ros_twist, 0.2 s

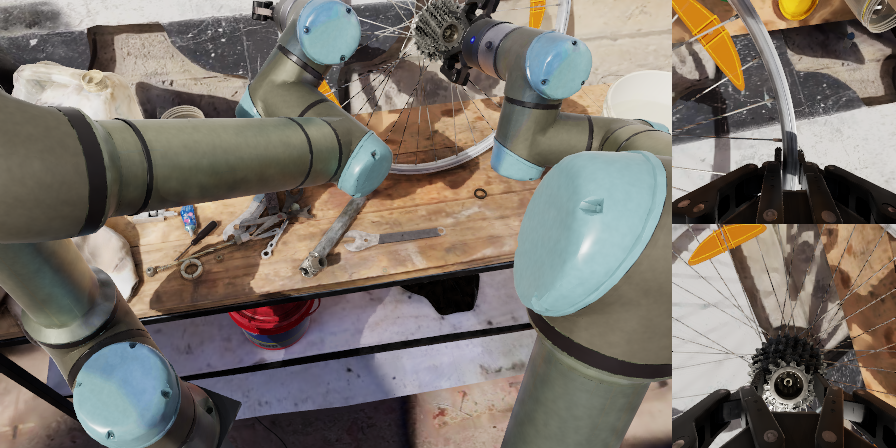R 714 79 293, 72 54 -44, -58 11 -81, 61. L 634 352 328, 71 54 -45, -49 84 24, 18. Camera -96 -3 844, 54 19 -82, 34 -94 0

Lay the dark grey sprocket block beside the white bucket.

right_twist: {linear: {x: 0.002, y: -0.005, z: -0.002}, angular: {x: 0.00, y: 0.00, z: 0.00}}
right_gripper: {position: 0.021}
left_twist: {linear: {x: 0.000, y: 0.000, z: 0.000}, angular: {x: 0.00, y: 0.00, z: 0.00}}
left_gripper: {position: 0.000}
